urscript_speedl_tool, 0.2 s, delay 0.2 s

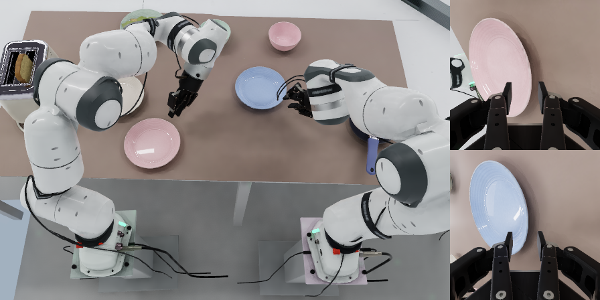R 247 1059 698, -50 75 44, 56 66 -50, 36. L -165 1060 644, -46 75 -47, 52 66 54, 35. Camera 1130, 1 90 43, 100 -1 0

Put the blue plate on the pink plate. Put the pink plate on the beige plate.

speedl(in_tool([0.000, 0.000, 0.000, 0.00, 0.00, 0.00]), a=5) # right
rq_move(150) # right
speedl(in_tool([0.001, -0.002, 0.000, -0.02, 0.00, -0.02]), a=5) # left
rq_move(150) # left
